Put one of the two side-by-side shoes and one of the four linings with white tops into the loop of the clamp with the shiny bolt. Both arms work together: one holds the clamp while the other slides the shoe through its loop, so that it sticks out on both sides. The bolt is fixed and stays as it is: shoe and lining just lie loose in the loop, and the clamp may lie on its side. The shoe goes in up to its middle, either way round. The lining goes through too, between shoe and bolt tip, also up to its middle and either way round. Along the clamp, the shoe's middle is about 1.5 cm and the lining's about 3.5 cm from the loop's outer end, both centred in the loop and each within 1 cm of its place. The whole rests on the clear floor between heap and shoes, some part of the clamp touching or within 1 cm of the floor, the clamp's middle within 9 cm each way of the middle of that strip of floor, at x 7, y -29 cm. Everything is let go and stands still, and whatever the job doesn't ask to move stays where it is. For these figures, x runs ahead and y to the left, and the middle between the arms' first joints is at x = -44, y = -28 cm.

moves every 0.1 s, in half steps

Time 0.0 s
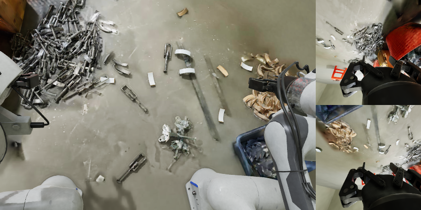C573 R619669310499588548400500497088e606624160 L437670302498588548400500496088e456625153

R489510505498500500500 L501508504500506502500
R479520509494498499500 L505516511498510502500
R459538521488498498495 L508528519495520505500
R442554531484498498495 L512540530495528505500
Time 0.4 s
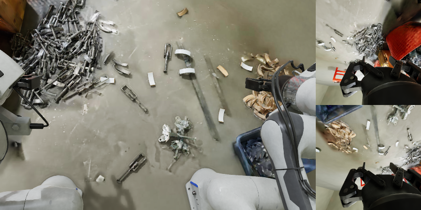C573 R617670311499589546400501496087e607622161 L437672302498588547400498499088e456625153

R439556534484498500495 L514540534493530505500
R434558540484498500500 L517544539493532505492
R434558544482498502495 L517546541493534507492
R431558545482498500500 L517546543493536509495
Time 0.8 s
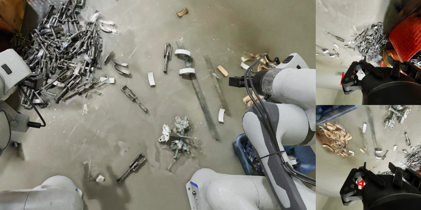C573 R607681314499593537400502493080e608614170 L439679307503590544401495516080e451619159

R448538540488500500500 L512534532495526505500
R448538542486500500500 L512532534495526505500
R442542543486500502500 L512532534495528507500
R433548546484500502500 L511536538493534509500
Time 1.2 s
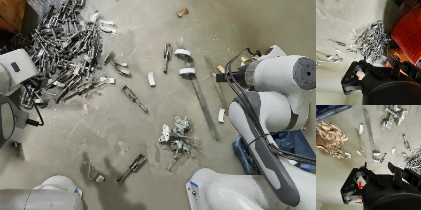C573 R601687318500595530400503491078e608608179 L441685310505591541404493527080e447615164

R446538539488500502500 L510526534495526505500
R444542541486500502491 L509528538495526505493
R440544543486500502491 L509530539493528507493
R431550547484500500493 L511536542493532509495
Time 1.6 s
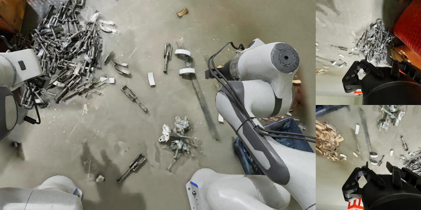C573 R592695322500598522401503489068e607602193 L443691313508593537410491542073e443610172

R444538539488500500500 L507526537495526507500
R440542543486500502496 L507528539495526507500
R438546544486500502500 L509530541493530507500
R429554547484500502495 L510536544493532509500
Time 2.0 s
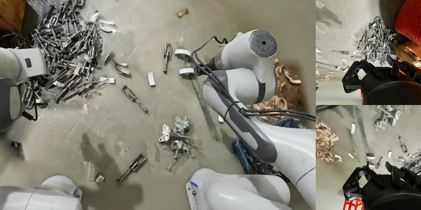C573 R585702326501599514401503487064e605599205 L444696317510594533416490554073e441606180

R442542539488502502500 L507526537495524507500
R440544541486502502500 L507530539495526507493
R438546542486502500500 L507532541495530509493
R430552543482500500500 L508538543493534509495
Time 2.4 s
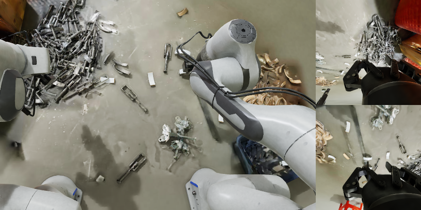C573 R577709331501600507401503485064e603597219 L446702320511595529425489565066e439603189

R443540535486500500500 L507528537495524507500
R443544535484500500492 L507530541495524507500
R443546535482500498492 L509534541495528507500
R435552538480500497493 L510540544493532509500
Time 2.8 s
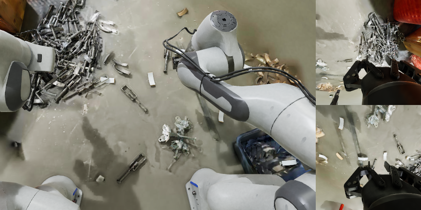C573 R568717335501600500401501483056e601598232 L447707324511596525435488575066e439600198

R449538532484500498500 L509530538495524505500
R449542534484500496495 L511532542493526505493
R449546536482500496495 L512534544493528505493
R440552539481500493500 L514538546493532507495
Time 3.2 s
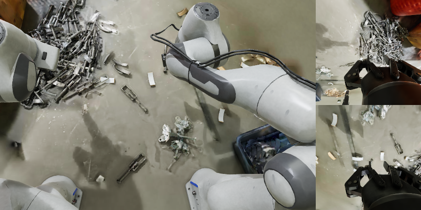C573 R560724338501600493402500482051e598601245 L448713327510597520446489583059e440599207

R453540532485500494500 L509530539495524505500
R449544534485500494500 L511532540495524505500
R447546535482500496500 L511536542495528507500
R440550539480498495500 L512540544493532507500
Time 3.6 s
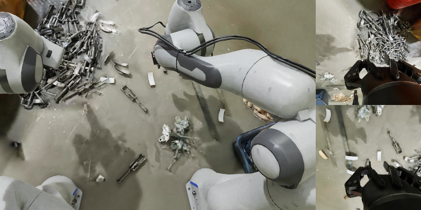C573 R554730342502599486402499480051e595606256 L450717330510598516456490589059e442598215

R438562540481498493493 L516550550493536509493
R440574539481498493493 L517558557491540511493
R455562532485500494495 L511550552493534509495
R471564522491502495500 L513556556492538511500
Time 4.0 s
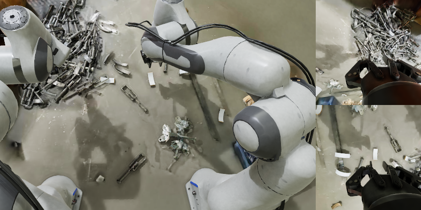C573 R544742346503597477402498478044e591615269 L452726335508599510475492597052e449599229

R486564514495502495500 L512560560490542513500
R495552507497502496500 L514566562490548513493
R497540508 L516572565488550515493
R497522510 L517578559488544513493
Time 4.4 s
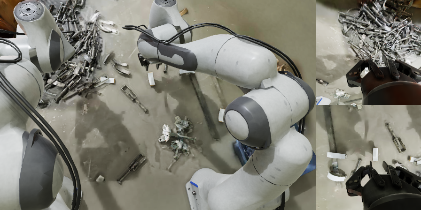C573 R544750345504596473402498478044e589620275 L454735342504600505498495600045e458602242

R496508512 L518574551489536511500
R498500512504502497500 L513562538491526507500
R498496512504502497500 L508552529493516505500
R498496512504502497500 L503542521496510501500
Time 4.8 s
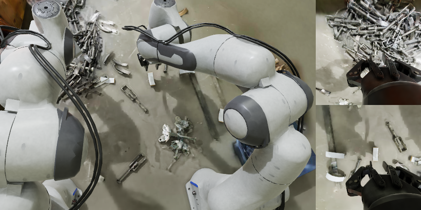C573 R543751346504596473402498478044e589621276 L456745346500600500511500599043e465607252

R499498510504502497500 L502534518498506500500
R501498508504502497500 L500528516
R501498508 L502522516
R501498508 L504516515
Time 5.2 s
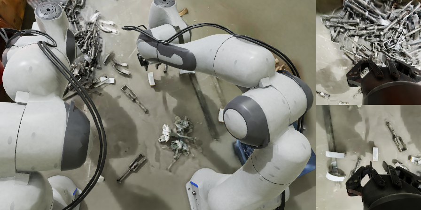C573 R543751346504596473403498478044e589621276 L455749346499600499512501599043e467610256

R501498508 L504516515
R501498508 L504516513
R501498508 L504520513
R499498506 L504516513
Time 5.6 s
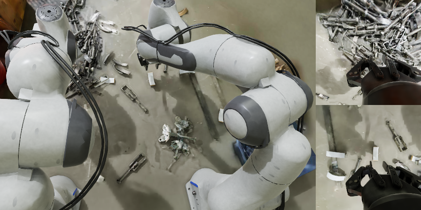C573 R543751346505596474402499478044e589621276 L456752346499600499512501599043e468611257

R499498504 L504512513
L504506513
L504502515
L504500515
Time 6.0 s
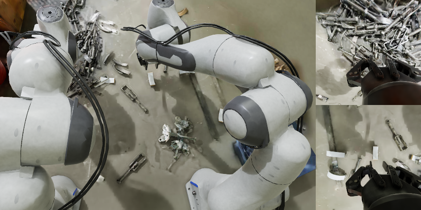C573 R543751347505597475402500479044e589621276 L455753347499600499512501599043e468611258

L504500513
L504500513
L505500511
L505500511
L505500511
L505500511
L505500511
L503500510
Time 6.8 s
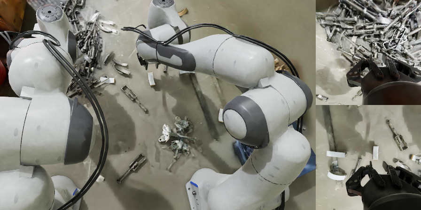C573 R543751347506597475402500479044e589621276 L456752347500600499513501599043e468611258

L503502508
L501502504
hold
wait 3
R501508494 L502510498
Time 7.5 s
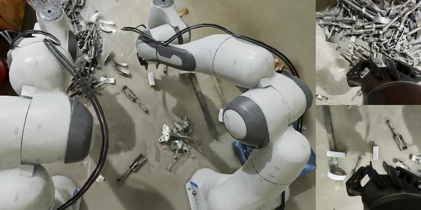C573 R543751347506597475402500479044e589621276 L456753348500600500513500599043e468612259

R502518488 L503522494500498500500
R502530484 L503528494
R503542480 L501530494
R502538482 L499522494
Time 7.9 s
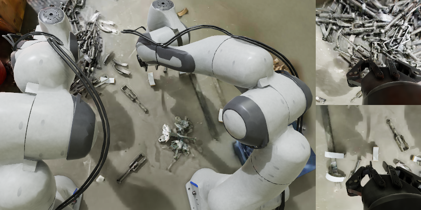C573 R543752346505597475402500479044e588621276 L457756348500600499512500599043e469613260

R502538484 L499516496
R502536488 L499512496
R503534490 L499508496
R503534490 L499510496
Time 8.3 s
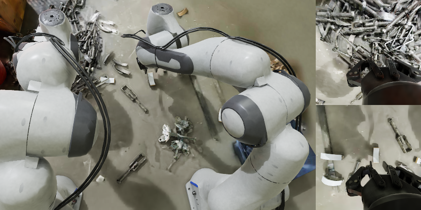C573 R543757344505597475402500478044e588622276 L456758347500600499512501599043e469614262

R503532490 L499510496
R501530490 L499512496
R501524492 L499514496
R501520494 L499516496
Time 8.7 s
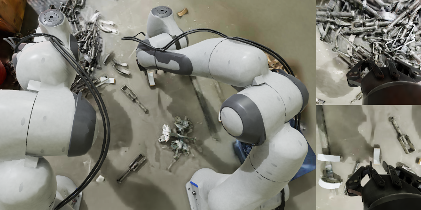C573 R544759344505597475402500478044e588623277 L456758347501600499512501599043e469614262

R501516496 L499514494
R501514496 L499512492
R501514496 L499510492
R501514496 L499508492
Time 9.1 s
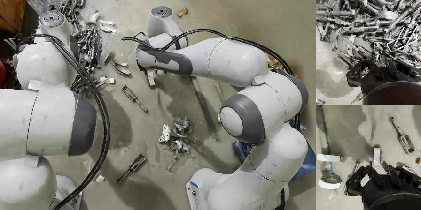C573 R544759344505597475402500478044e588623277 L456759346501600499512501599043e469614262

R501514496 L499506494
R501512496 L499504494
R501508496 L499504494
R500504498 L499504494
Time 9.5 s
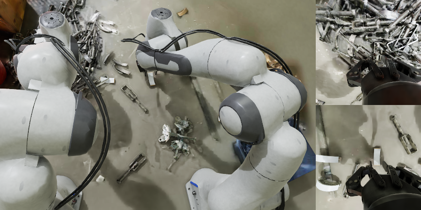C573 R544761343505597475402500478044e588624278 L456760346500600499512501599043e469614262

L499504494
L499504494
L499502496
L499500496
